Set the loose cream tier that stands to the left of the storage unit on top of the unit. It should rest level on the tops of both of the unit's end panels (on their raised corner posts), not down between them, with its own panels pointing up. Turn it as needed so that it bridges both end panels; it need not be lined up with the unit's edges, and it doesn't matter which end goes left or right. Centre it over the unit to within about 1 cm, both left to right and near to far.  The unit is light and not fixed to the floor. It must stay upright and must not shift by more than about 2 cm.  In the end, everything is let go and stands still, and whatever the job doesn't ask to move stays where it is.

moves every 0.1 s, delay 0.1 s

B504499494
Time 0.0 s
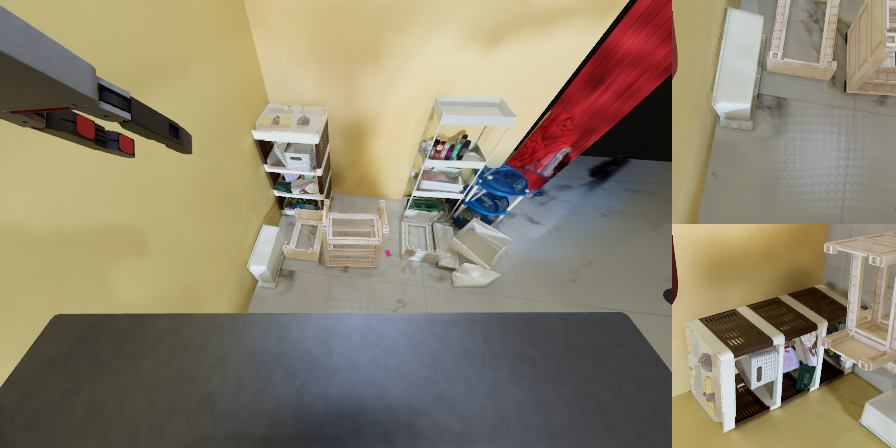C554 R626564284499560580498580440106e665553189 L403565351502582557600498499106e377481224 E500554

L500503499 B509497488
L500503499 B513496483
L500502499 B516495481
B517494479
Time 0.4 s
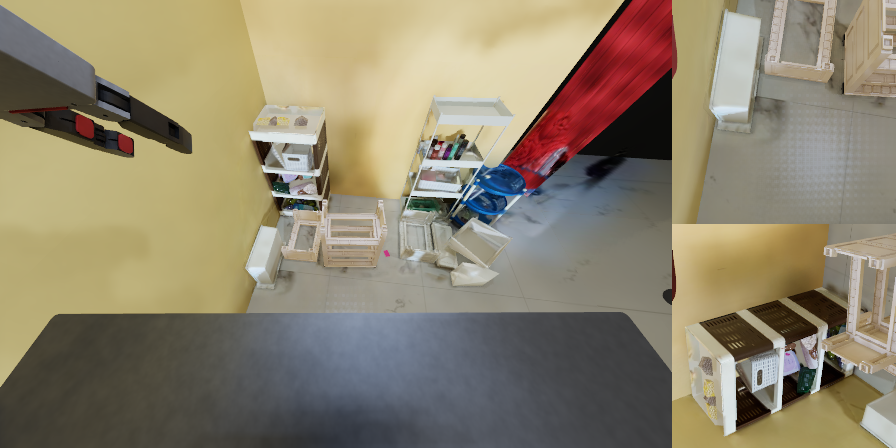C554 R626564284499560580498580440106e665553189 L403565351502582557600498499106e377481223 E500554

B517494478
B517494478
B517494478
B517494477
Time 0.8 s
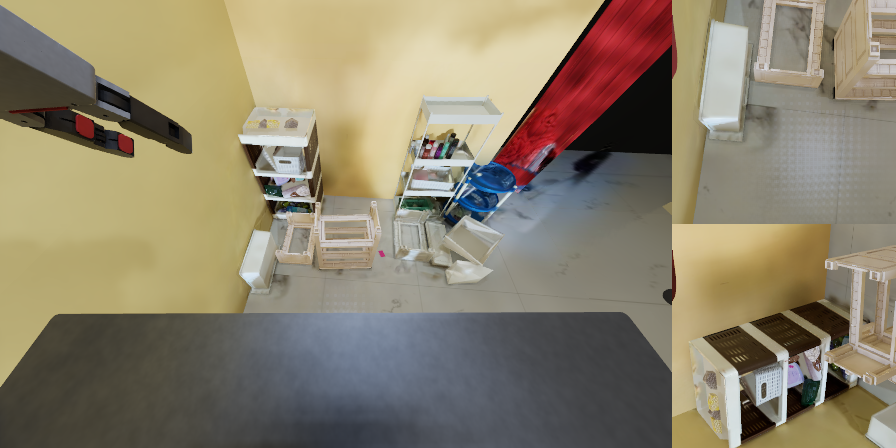C554 R626564284499560580498580440106e665553189 L403565351502582557600498499106e377481223 E500554

B517494477
B517494477
B518494477
B518494478
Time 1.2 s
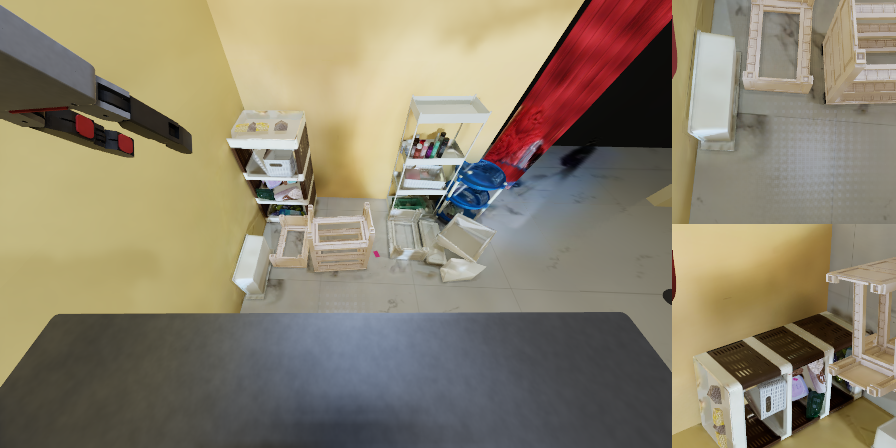C554 R626564284499560580498580440106e665553189 L403565351502582557600498499106e377481223 E500554

B518494478
B518494478
B517494477
B517494477
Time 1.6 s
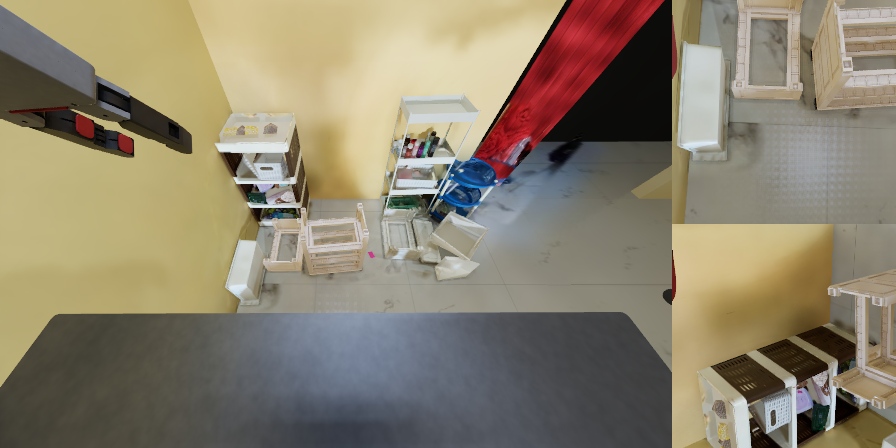C554 R626564284499560580498580440106e665553189 L403565351502582557600498499106e377481223 E500554

B517494477
B517494477
B517494478
B518494478
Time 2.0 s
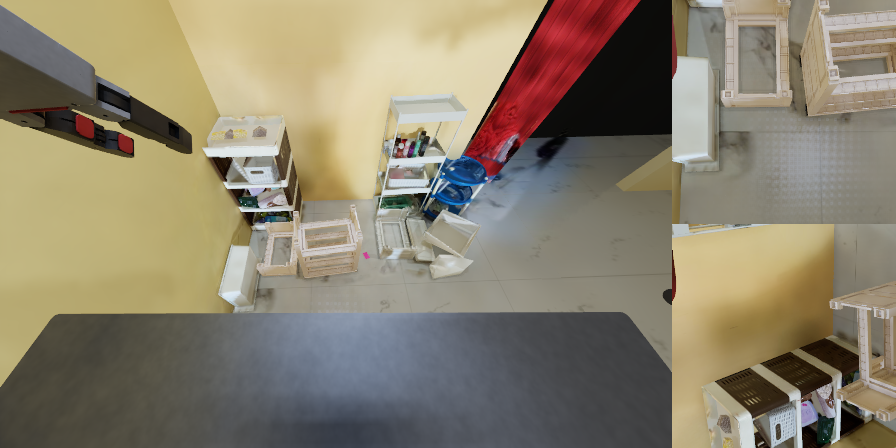C554 R626564284499560580498580440106e665553189 L403565351502582557600498499106e377481223 E500554

B518494478
B518494477
B518494477
B517494477
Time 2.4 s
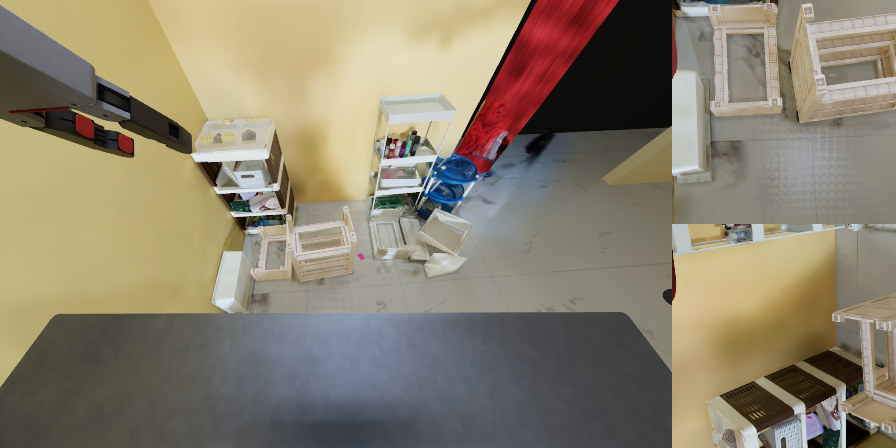C554 R626564284499560580498580440106e665553189 L403565351502582557600498499106e377481223 E500554

B517494477
B517494477
B517494478
B518494478
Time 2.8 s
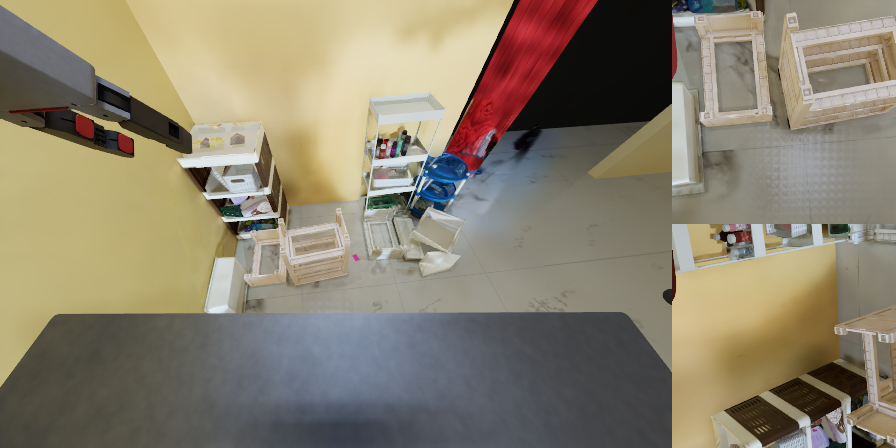C554 R626564284499560580498580440106e665553189 L403565351502582557600498499106e377481223 E500554

B518494478
B518494478
B518494477
B517494477
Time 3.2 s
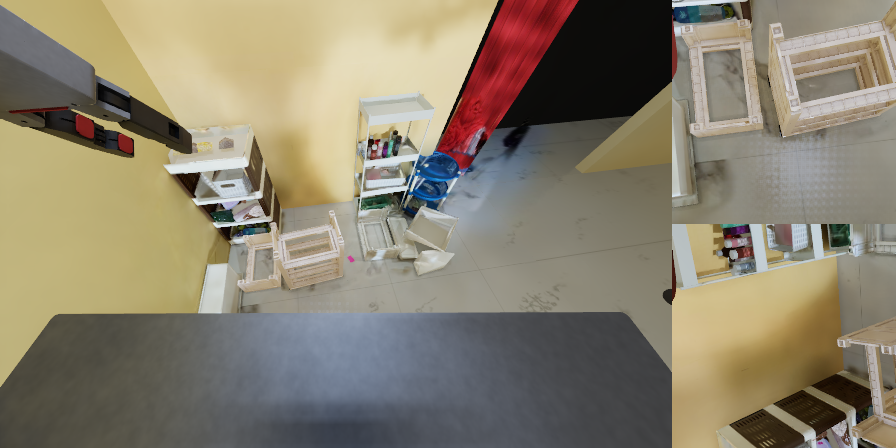C554 R626564284499560580498580440106e665553189 L403565351502582557600498499106e377481223 E500554

B517494477
B517494477
B517495477
B518495478
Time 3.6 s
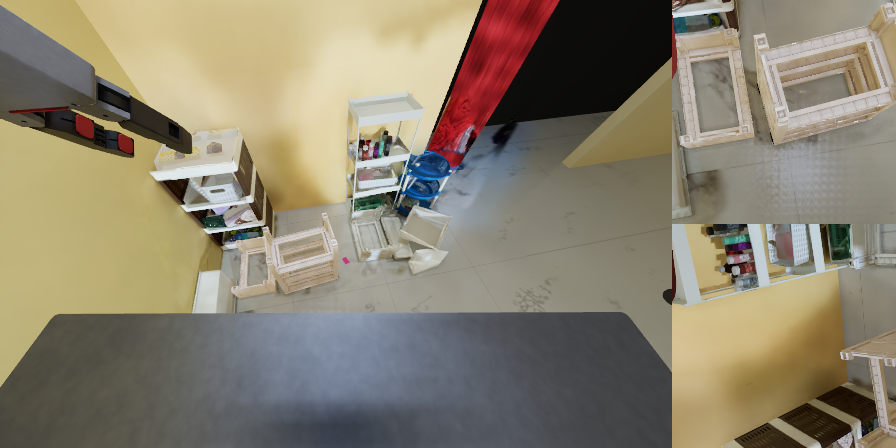C554 R626564284499560580498580440106e665553189 L403565351502582557600498499106e377481223 E500554

B518495478
B518494478
B518494478
B518494477
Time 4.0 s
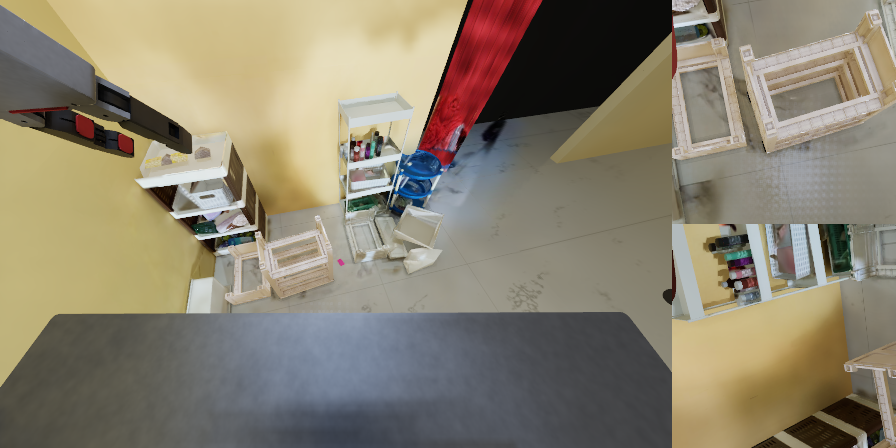C554 R626564284499560580498580440106e665553189 L403565351502582557600498499106e377481223 E500554

B517494477
B517494477
B517494477
B518495477
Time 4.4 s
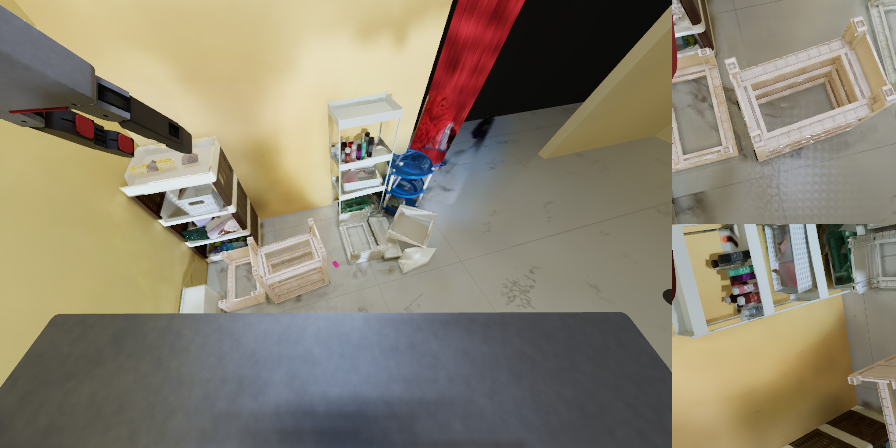C554 R626564284499560580498580440106e665553189 L403565351502582557600498499106e377481223 E500554

B518495478
B518495478
B518494478
B517494477
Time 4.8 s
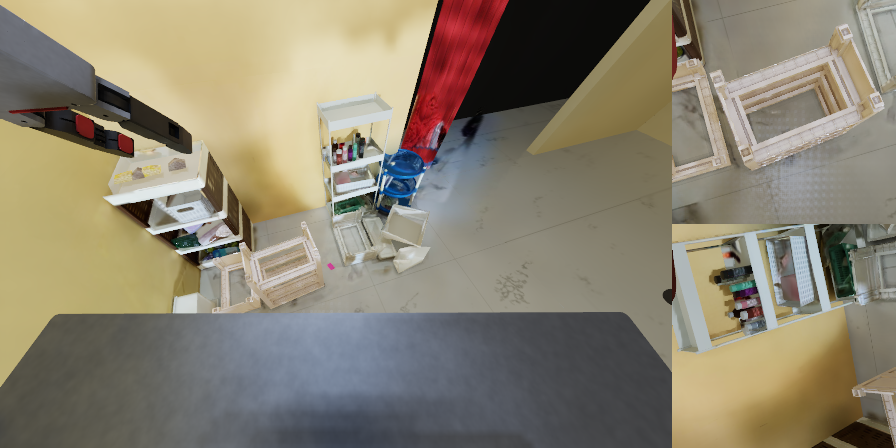C554 R626564284499560580498580440106e665553189 L403565351502582557600498499106e377481223 E500554

B517494477
B517494477
B518495477
B518495477
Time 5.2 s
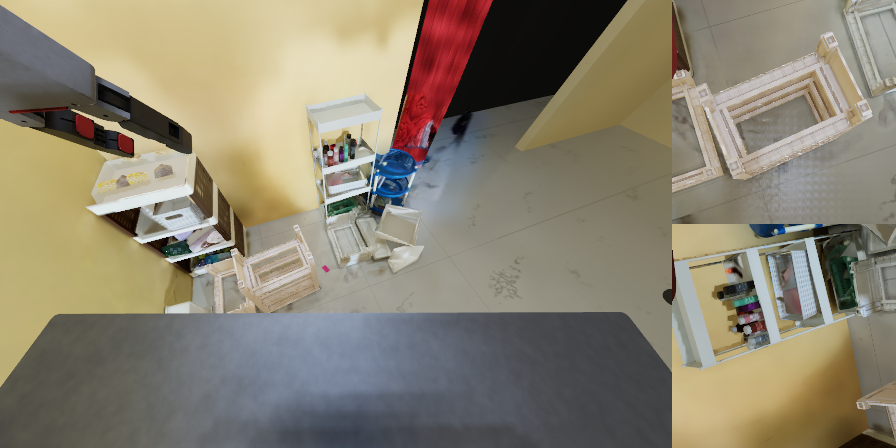C554 R626564284499560580498580440106e665553189 L403565351502582557600498499106e377481223 E500554

B514496483
B509497489
B505499494
hold
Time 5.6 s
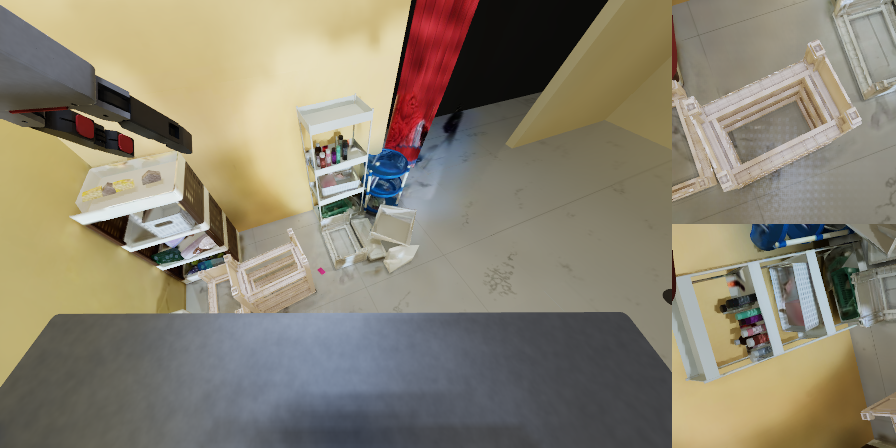C554 R626564284499560580498580440106e665553189 L403565351502582557600498499106e377481223 E500554

hold
hold
hold
E700490
E700490
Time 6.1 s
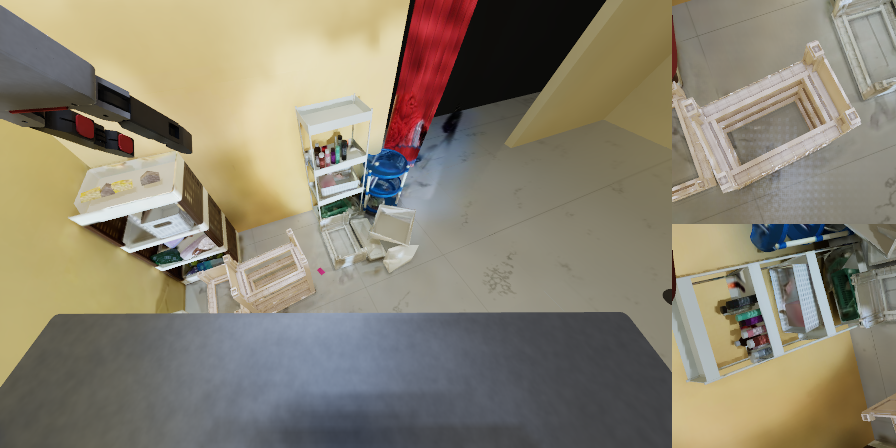C554 R629564274505560580493580440106e661553176 L413565358507582557600498491106e376481233 E505554

E653496
E583500
E522500
hold
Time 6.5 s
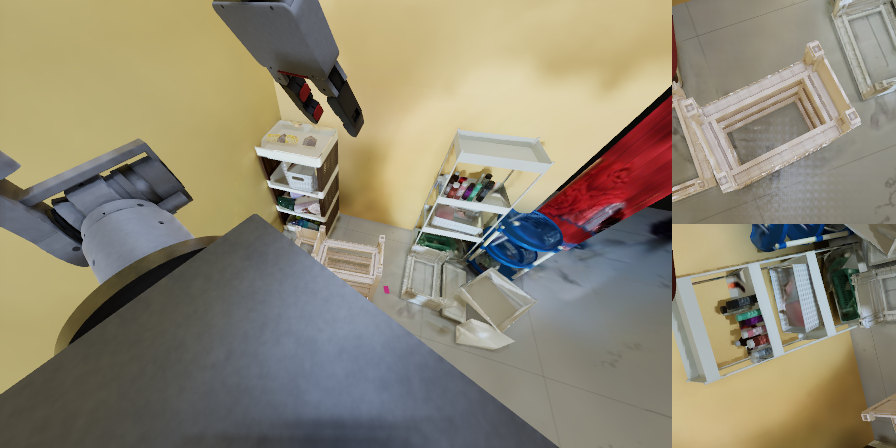C552 R627565193550560562460580455106e596554094 L499566387539582542576498435106e397482306 E540552

hold
L499498503e498501501
L494494511502500499500e493503503
L486490522503501499500e485506506
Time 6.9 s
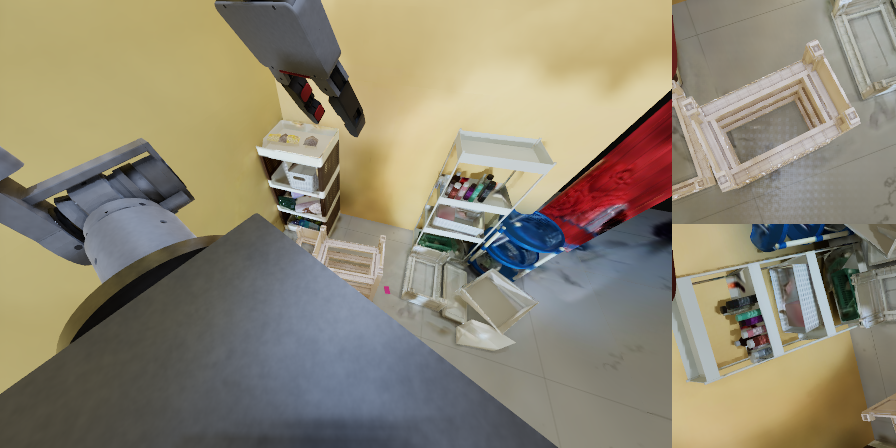C552 R627565192550560562459580455106e596554094 L499565388539582542576497435106e396482307 E540552

L478485534505501499500e480509511
L469483544506501498500e473513514
L460484552507501498500e468518516
L450489558508501500500e465523519
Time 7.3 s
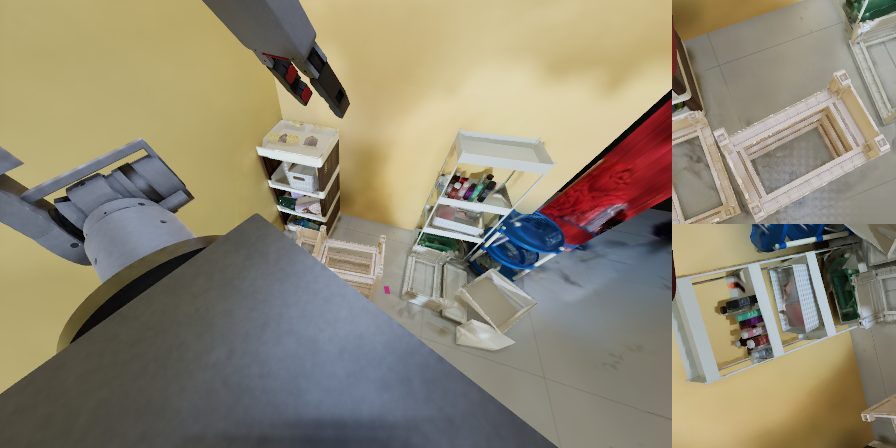C552 R627565192550560562459580455106e596554094 L488559403541577548575501434106e387487312 E540552

L441497561508501501500e463529521
L432508563507500502500e461535522
L425522562506499503500e462541523
L420538558505500505500e463547523
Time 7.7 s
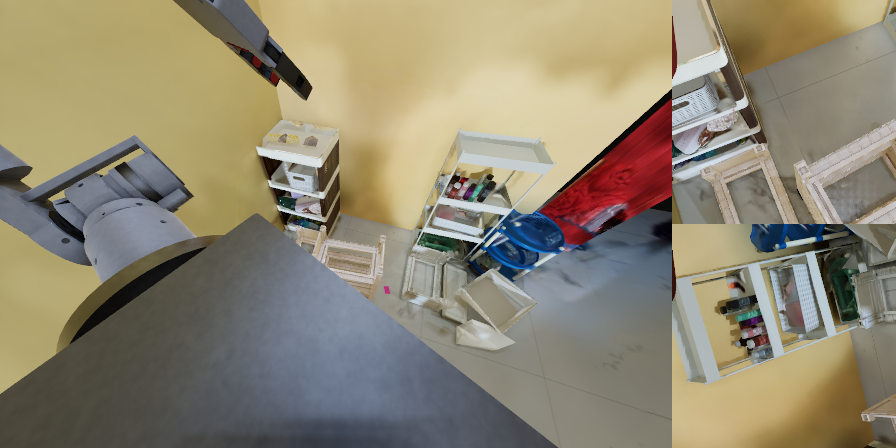C552 R627565192550560562459580455106e596554094 L461560430540572556574510434106e371500320 E540552

L419555552503501508500e467553524
L421573544501502510500e472558524
L426589534499504511500e476563522
L435603522497506512500e482567521
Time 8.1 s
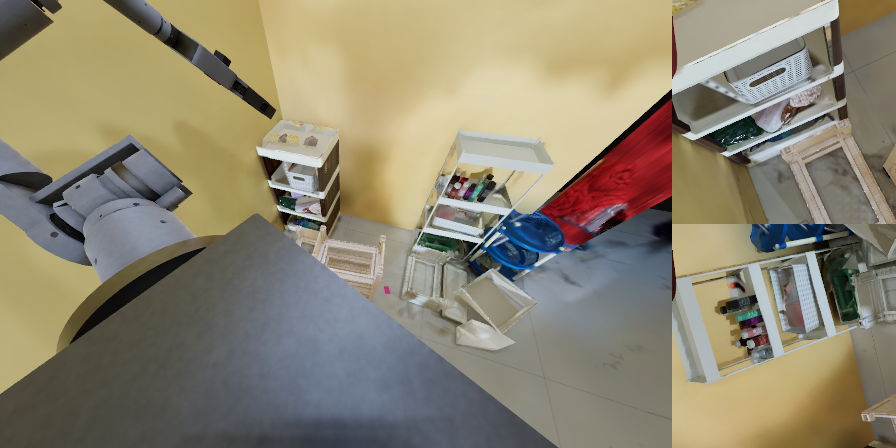C552 R627565192550560562459580455106e596554094 L426586451532575558571522433106e358523330 E540552

L446613509495508514500e489569519
L458619497493510515500e496570517
L470622485492513515500e502569514
L483621475492516514500e507568510
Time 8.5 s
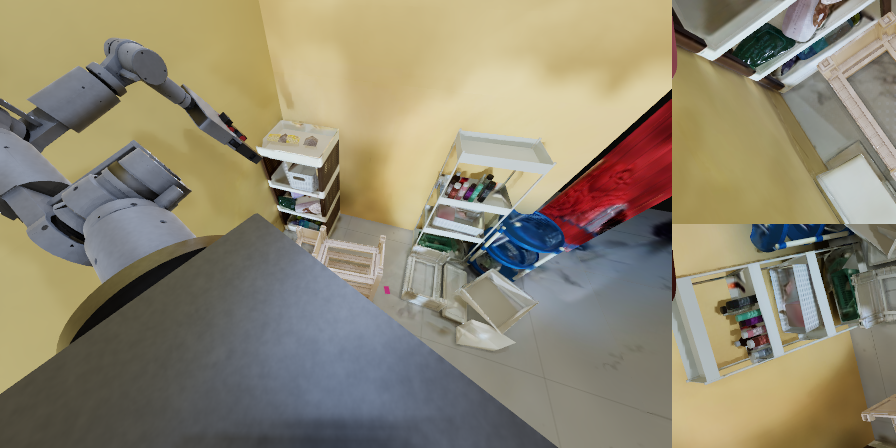C552 R627565192550560562459580455106e596554094 L404635454522585548555530422106e354552338 E540552

L495616467492519514500e513565508
L507605464492521513500e519561507
L513598458492521513500e523558505
L519586457493522512500e525551503
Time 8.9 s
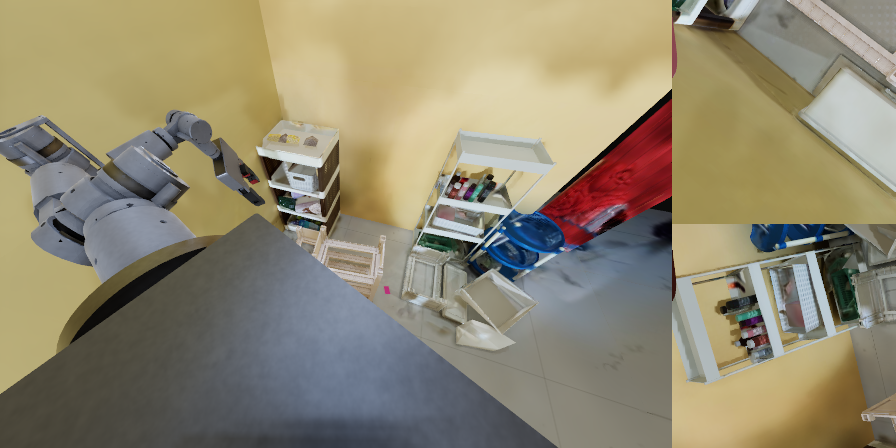C552 R627565192550560562459580455106e596554094 L403684439514594531524527407106e360579342 E540552

L522574459493522510500e526544501
L525563461494521509500e526539500
L526551465496519507500e524533498
L522540471497517506500e520526498
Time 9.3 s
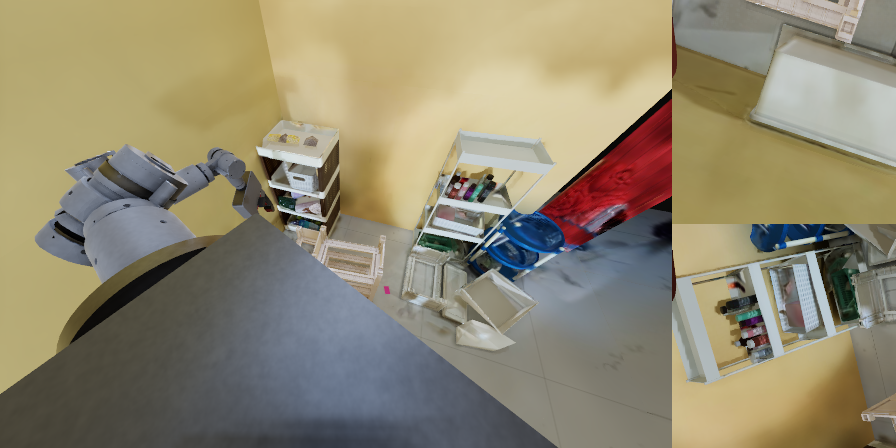C552 R627565192550560562459580455106e596554094 L412714422507598519490519402106e370598342 E540552

L518530477497514505500e518520499
L514520484498510503500e514514499
L509511491499506501500e507508499
L503504496e503503500
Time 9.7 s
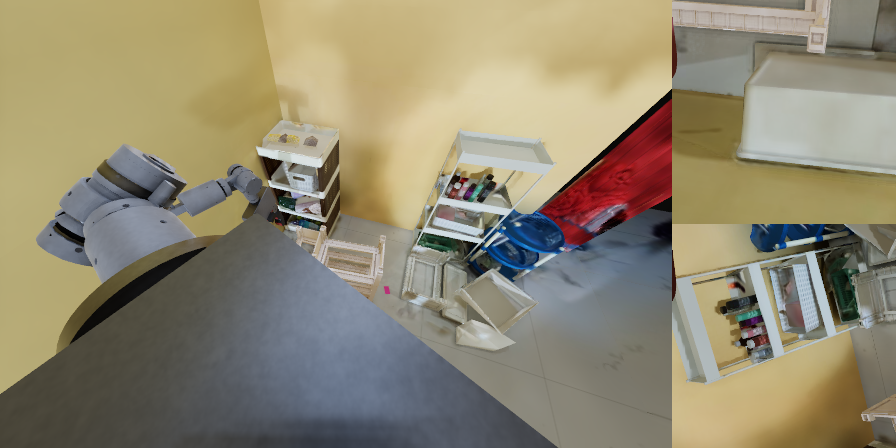C552 R627565192550560562459580455106e596554094 L420726412505599513471514405106e377606342 E540552

hold
hold
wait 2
R500507500e500507500 L500507500e501508500
R500514500e500514500 L500514500e501515500
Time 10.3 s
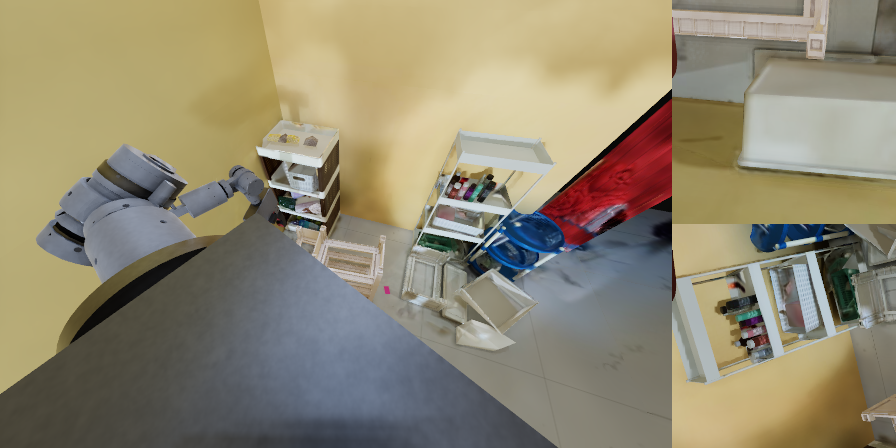C552 R627565192550560562459580455106e596554094 L420727412505599513469514406106e377607341 E540552

R500516500e500516500 L498516501e498518502
R500518500e500518500 L501518500e498520502
R500518500e500518500 L500518500e499519501
R500517500e500517500 L500517500e498520501
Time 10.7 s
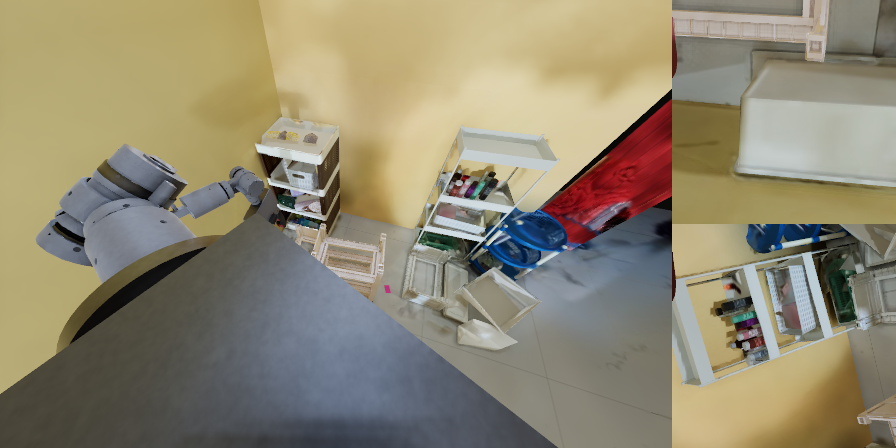C552 R627566192550560562459580455106e596555094 L421728412505599513469514406106e378608341 E540552

R500519500e500518500 L500519500e498521502
R500518500e500518500 L500518500e499519501
R500518500e500518500 L500518500e500518500
R500517500e500517500 L500517499e498519501
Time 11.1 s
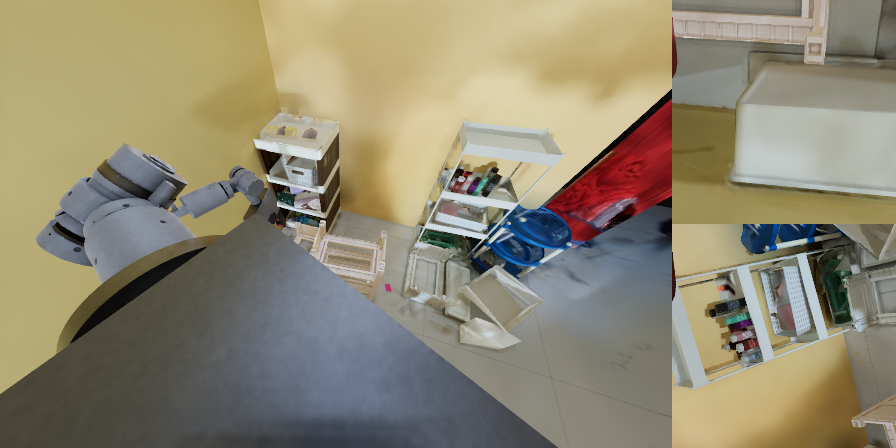C552 R627566192550560562460580455106e596555094 L420728412505599513469514406106e378607341 E540552

R500518500e500518500 L500518500e498521501
R500519500e500518500 L499518500e499519501
R500517500e500517500 L500517500e497520502
R500518500e500518500 L500519500e498521502
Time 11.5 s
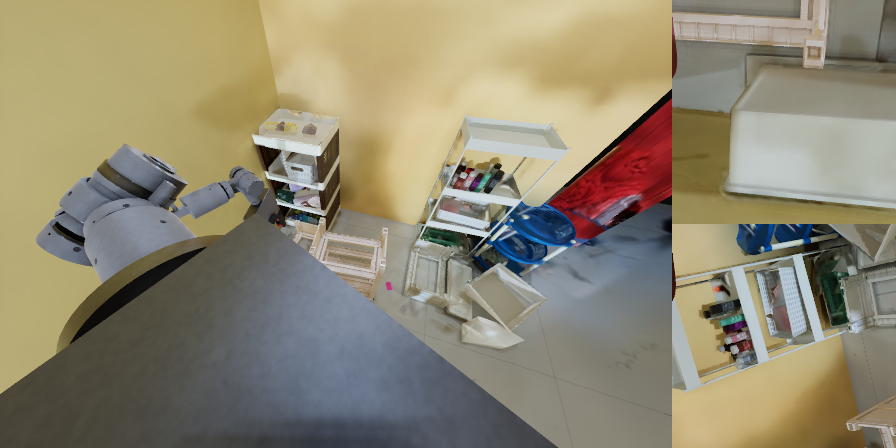C552 R627566192550560562460580455106e596555094 L421728412505599513469514406106e378607341 E540552

R500519500e500518500 L500518500e499520501
R500518500e500518500 L500518500e500518501
R500517500e500517500 L500517500e498519502
R501518500e500520500 L500518500e498521501
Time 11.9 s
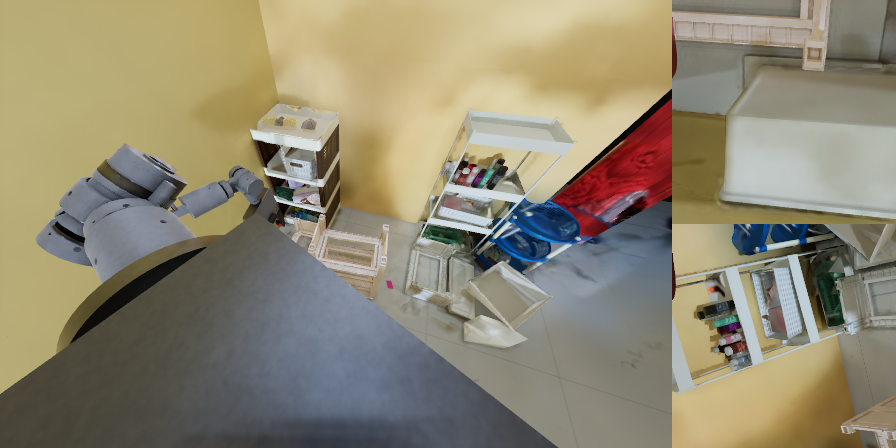C552 R627565192550560562460580455106e596555094 L420728413504599514469514406106e378607341 E540552

R500518500e500518500 L500518500e499520501
R500516500e500517500 L501517500e498520502
R500518500e500519500 L500518500e498521502
R500519500e500518500 L500518500e499520501
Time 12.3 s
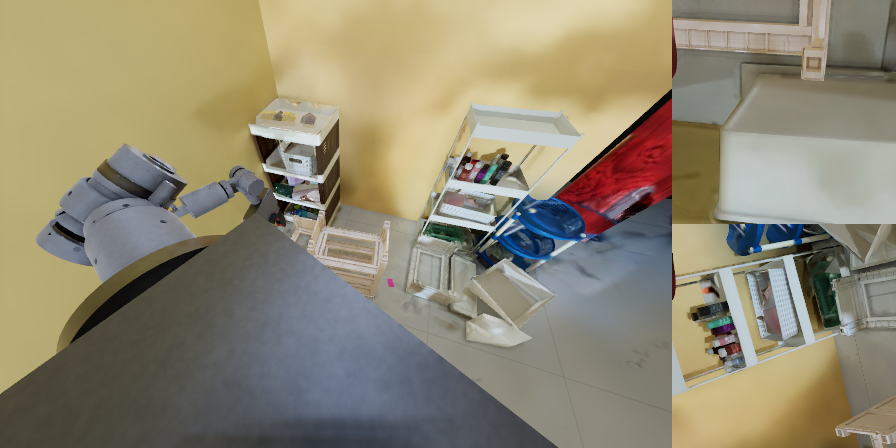C552 R627565192550560562460580455106e596554094 L421728412505599513469514406106e378607341 E540552

R500518500e500518500 L500518500e500518501
R500516500e500517500 L500517500e498519502
R500518500e500518500 L500518500e498521502
R500519500e500518500 L500518500e499519501
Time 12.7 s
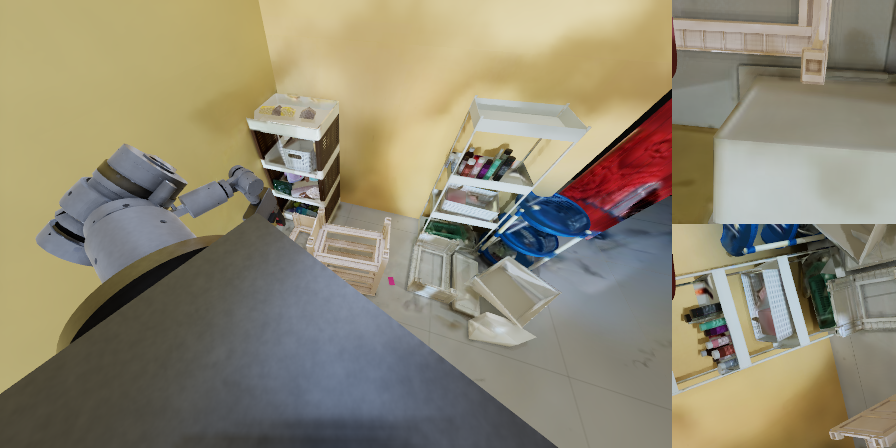C552 R627565192550560562460580455106e596554094 L420727412505599514469514406106e378607341 E540552

R500518500e500518500 L501519500e500518500
R500517500e500517500 L500517500e498519501
R500519500e500519500 L500518500e498521501
R500519500e500518500 L501519499e500519500
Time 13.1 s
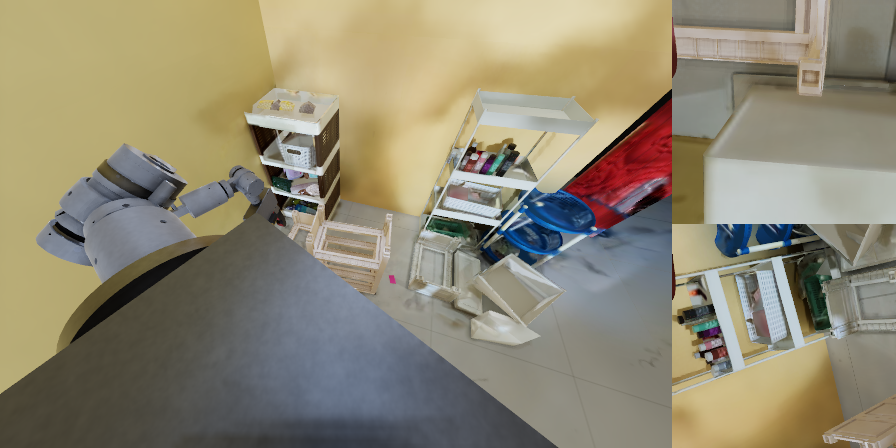C552 R627565192550560562460580455106e596555094 L421728412505599513469514406106e378607341 E540552

R500517500e500517500 L500517500e498520501
R500518500e500518500 L499518500e498521502
R500518500e500518500 L500518499e499519501
R500518500e500518500 L500518500e500518501
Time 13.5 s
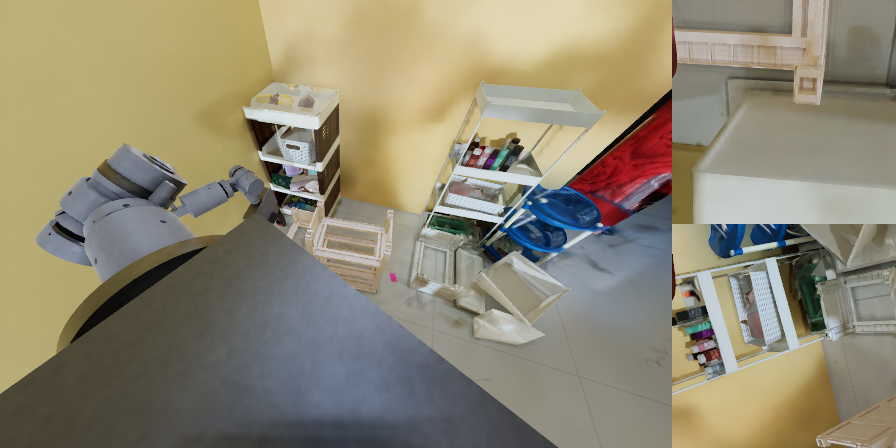C552 R627565192550560562460580455106e596554094 L420728412505599513469514406106e378607341 E540552

R500517500e500517500 L500517500e498519502
R500519500e500518500 L500518500e498521502
R500518500e500518500 L500518500e500519501
R500518500e500518500 L500519500e500518500
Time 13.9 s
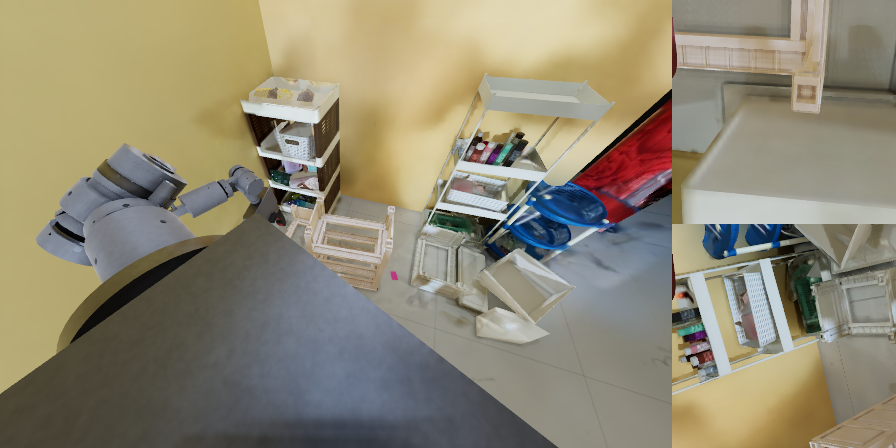C552 R627565192550560562460580455106e596554094 L421727412505599513469514406106e377607341 E540552

R500517500e500517500 L501517500e499519501
R500519500e500518500 L500518501e499520501
R500518500e500518500 L500518500e499518501
R500517500e500517500 L500517499e498519501
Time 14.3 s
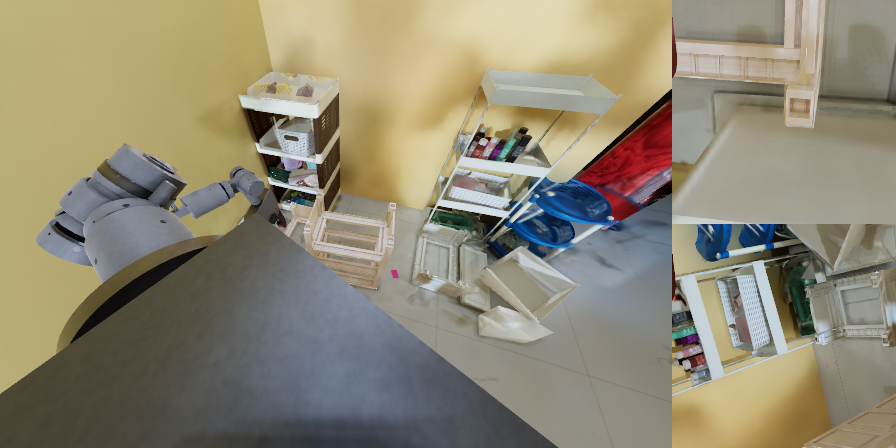C552 R627566192550560562460580455106e595555094 L421728412505599513469514406106e378608341 E540552

R500518500e500518500 L500518500e498521501
R500518500e500518500 L500518500e499519501
R500517500e500517500 L500517500e498520502
R500519500e500518500 L500519500e498521502
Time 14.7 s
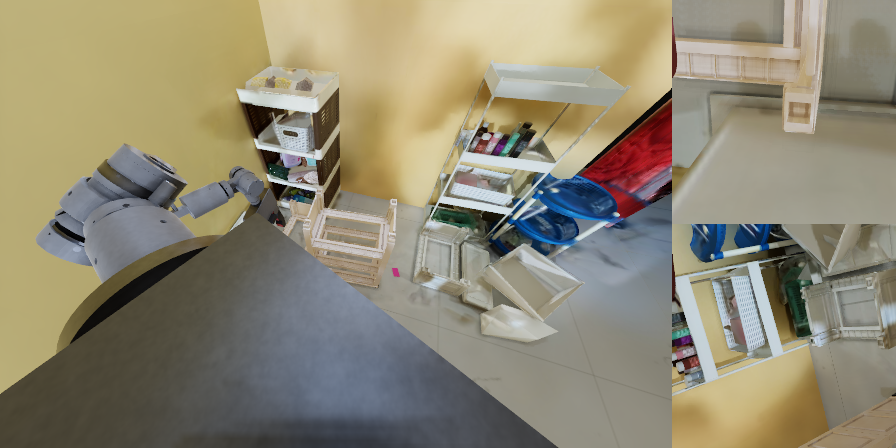C552 R627565192550560562460580456106e595555094 L420728412505599513469514406106e378607341 E540552

R500519500e500518500 L500518500e499520501
R500518500e500518500 L500518500e500519501
R500517500e500517500 L500517500e498519502
R500518500e500518500 L500518500e498521502
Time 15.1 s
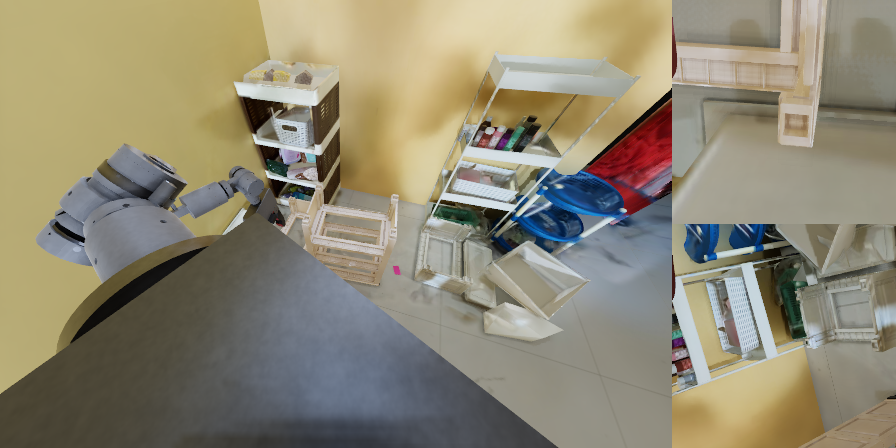C552 R627565192550560562460580455106e595555094 L420728412505599514469514406106e378607341 E540552

R500518500e500518500 L500518500e499519501
R500518500e500518500 L500518500e500518501
R500517500e500517500 L500517500e498519501
R500519500e501518500 L500518500e498521501
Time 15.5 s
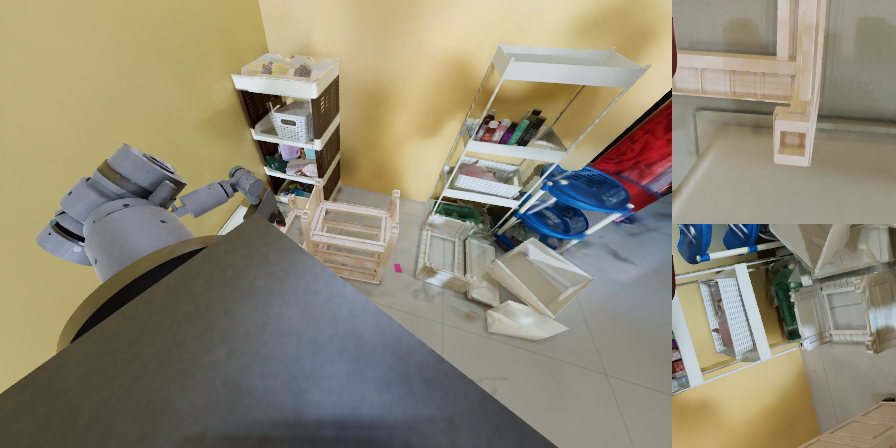C552 R627565192550560562460580455106e595554094 L420728412505599514469514406106e378607341 E540552

R500519500e501518500 L500518500e499519501
R500511500e500511500 L500511499e498514501
R500506500e500506500 L500506501e498509501
R500503500e500503500 L500503500e498505502
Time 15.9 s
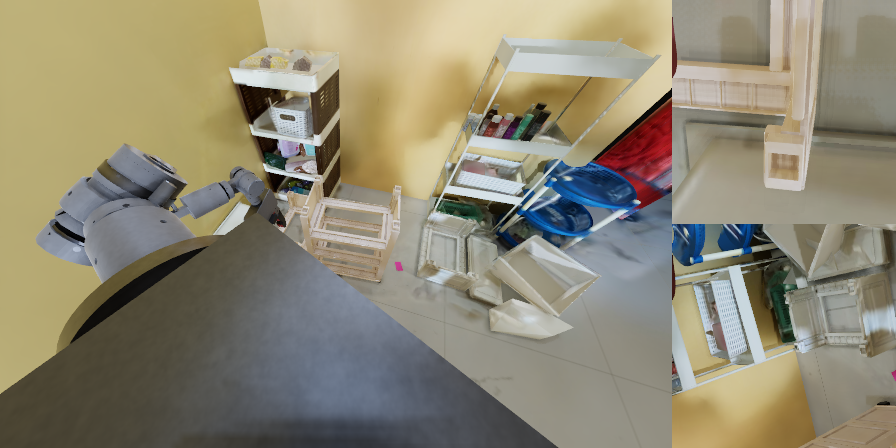C552 R627566192550560562460580455106e595555094 L421729412505599513469514406106e378608341 E540552

R500503500e500503500 L500503500e497506502
R500503500e500503500 L500503500e497506502
R501505500e500504500 L500504500e499505501
R500503500e500503500 L500503500e500503500
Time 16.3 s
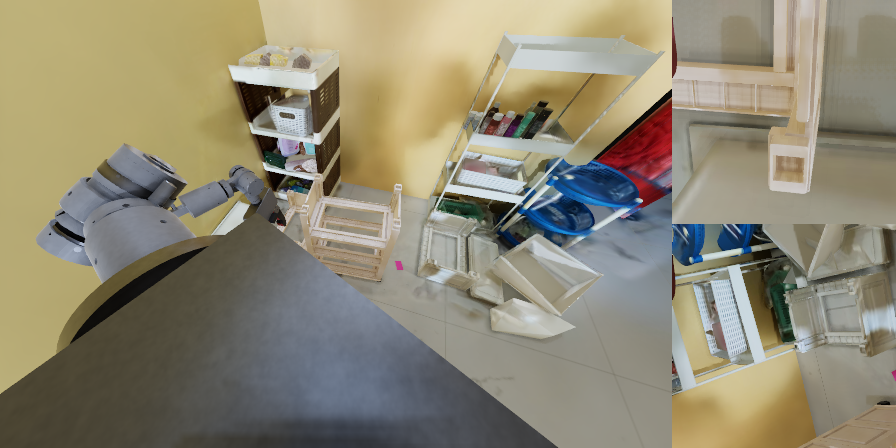C552 R627564192550560562460580455106e596554094 L421727412505599513469514406106e378607341 E540552

R500503500e500503500 L500503500e500504500
R500503500e500503500 L500503500e499504501
R500503500e500503500 L500503500e499504501
R500503500e500503500 L500503500e498505501
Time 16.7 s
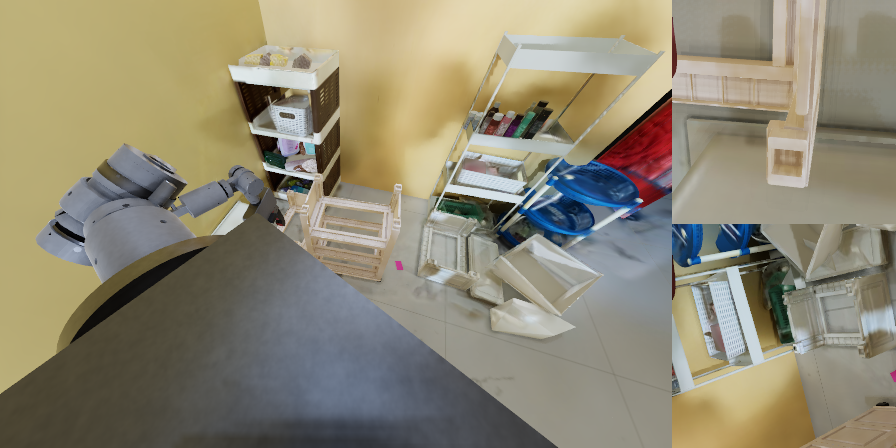C552 R627565192550560562460580455106e596555094 L420728413505599514470514406106e378607341 E540552

R500503500e500503500 L500503500e498505501
R500503500e500503500 L500503500e497506502
R500503500e500503500 L500503500e497506502
R500504500e500504500 L500504500e499505501
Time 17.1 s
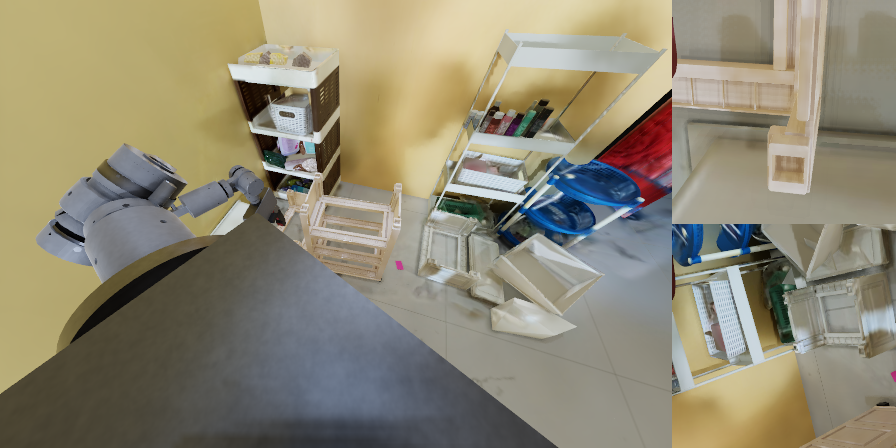C552 R627565192550560562460580456106e596554094 L421727412505599514469514406106e378606341 E540552

Re500502500 Le500502500
Re500501500 Le500502500
Re500501500 Le500501500
Re500501500 Le500501501
Re500501500 Le500501501
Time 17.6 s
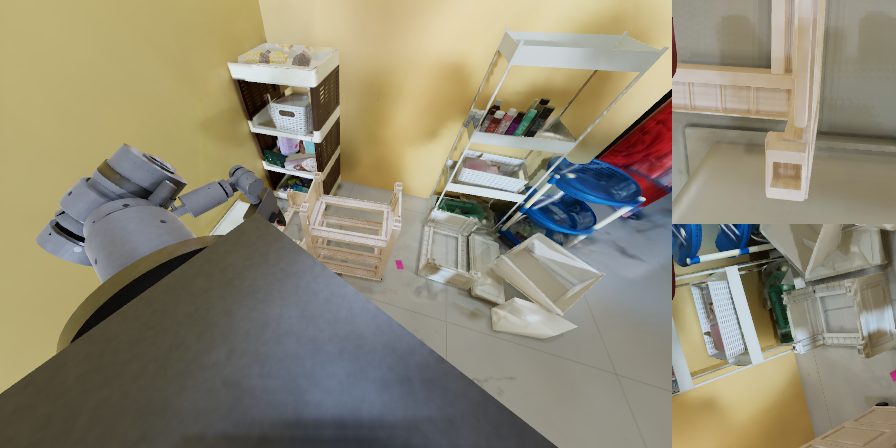C552 R627564192550560562460580456106e596554094 L421727412505599513469514406106e378607341 E540552

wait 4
L499507500
L498514500
L497520500
L498525499500501500500
L499530499
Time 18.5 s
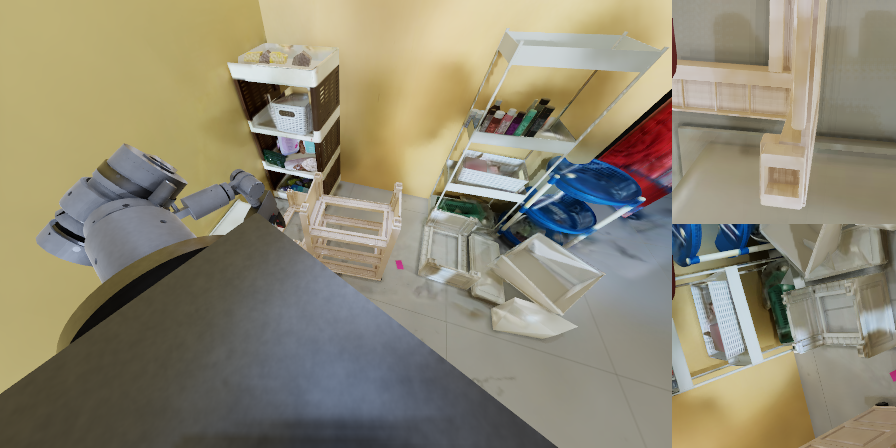C552 R627564192550560562460580456106e596554094 L419733413505599514470515406106e379609341 E540552

L500533500
L501534500
L501534501
L501533500
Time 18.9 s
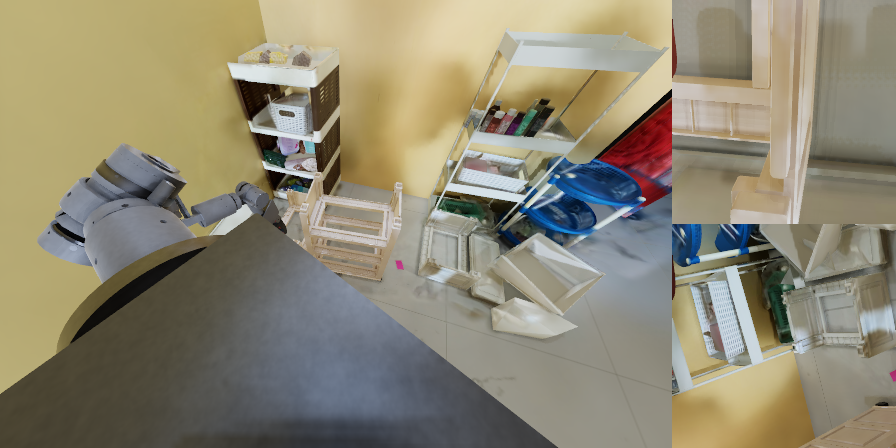C552 R627564192550560562460580456106e596554094 L418747412505599513469514406106e385614340 E540552

L501533500
L502528500
L502522501
L501516501
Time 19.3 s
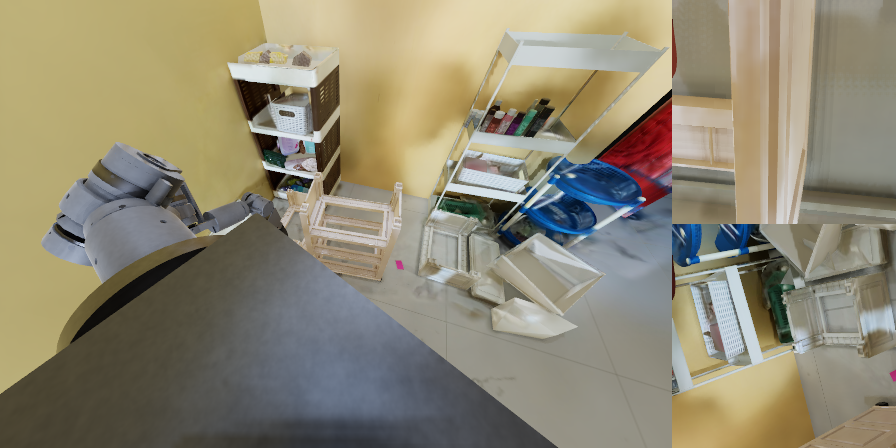C552 R627564192550560562460580456106e596554094 L418760413504599514469514406106e393618340 E540552

L501512500
L501506500
hold
hold
